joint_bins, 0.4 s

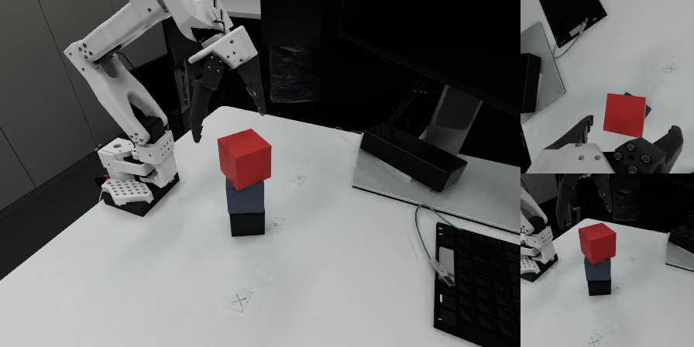R joints -6 -32 3 89 -125, 182 11 180, 50 5 -86, -45 -84 -31, 78. Camera 326 -288 353, -31 72 -62, 92 39 -1

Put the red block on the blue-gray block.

128 114 123 134 129 176
